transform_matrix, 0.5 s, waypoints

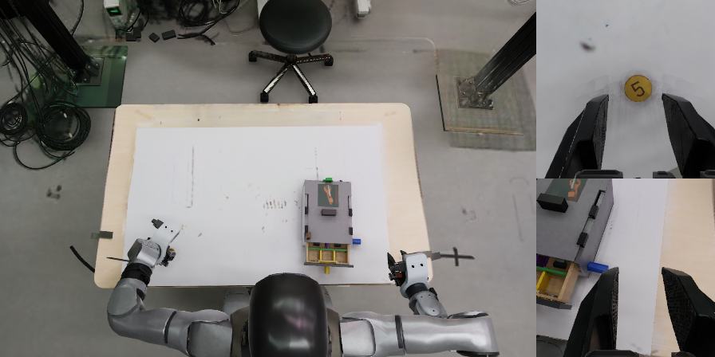R 168 -291 165, 80 13 -59, 17 -99 2, 29. L 200 315 26, 13 -10 -99, -55 -84 1, 37. Camera 65 38 1115, 31 -1 -95, -1 -100 1
right matrix: 0.582 0.167 0.796 0.168 0.111 -0.986 0.126 -0.291 0.806 0.015 -0.592 0.165; gripper: 0.029
left matrix: 0.828 -0.546 0.131 0.200 -0.537 -0.838 -0.098 0.315 0.163 0.011 -0.986 0.026; gripper: 0.037

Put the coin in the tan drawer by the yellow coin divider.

right matrix: 0.582 0.167 0.796 0.168 0.110 -0.986 0.126 -0.291 0.805 0.014 -0.593 0.165; gripper: 0.030
left matrix: 0.827 -0.548 0.130 0.201 -0.539 -0.837 -0.099 0.313 0.162 0.012 -0.987 0.012; gripper: 0.038
